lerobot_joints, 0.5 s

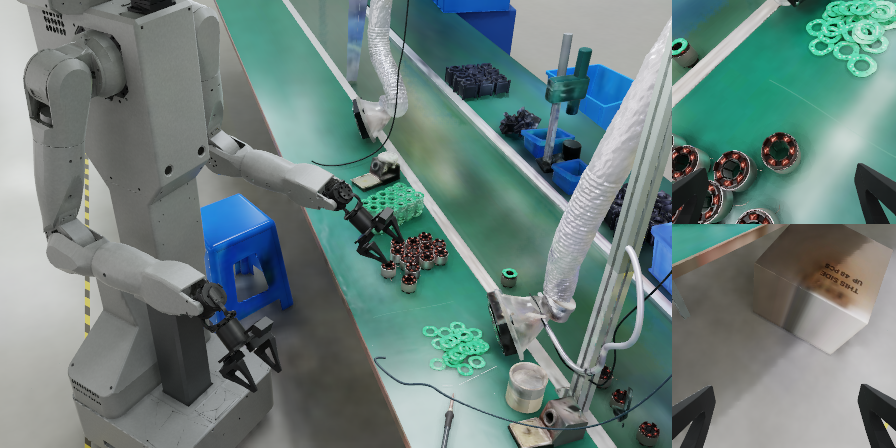R joints 5 -10 1 98 1 -40 0, 602 -288 154, 80 -9 -60, 3 -98 18, 89. L joints -7 9 0 -97 -1 39 0, 590 296 135, 78 10 -62, -2 -98 -18, 89. Torso joints -170. Base. Camera 1340 -1124 1317, -45 69 -56, 83 55 0
{"right_j1.pos": 5.4, "right_j2.pos": -9.7, "right_j3.pos": 1.0, "right_j4.pos": 98.2, "right_j5.pos": 1.0, "right_j6.pos": -40.0, "right_j7.pos": -0.3, "right_grip.pos": 99, "left_j1.pos": -6.6, "left_j2.pos": 9.4, "left_j3.pos": -0.2, "left_j4.pos": -97.3, "left_j5.pos": -1.1, "left_j6.pos": 39.4, "left_j7.pos": -0.2, "left_grip.pos": 99, "t1.pos": -170.0, "forward.pos": 0.0, "left.pos": 0.0, "turn_left.pos": 0.0}

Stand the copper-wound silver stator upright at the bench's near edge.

{"right_j1.pos": 5.4, "right_j2.pos": -9.7, "right_j3.pos": 1.0, "right_j4.pos": 98.2, "right_j5.pos": 1.0, "right_j6.pos": -40.0, "right_j7.pos": -0.3, "right_grip.pos": 99, "left_j1.pos": -6.6, "left_j2.pos": 9.4, "left_j3.pos": -0.2, "left_j4.pos": -97.3, "left_j5.pos": -1.1, "left_j6.pos": 39.4, "left_j7.pos": -0.2, "left_grip.pos": 99, "t1.pos": -170.0, "forward.pos": 24.5, "left.pos": -0.4, "turn_left.pos": -2.8}
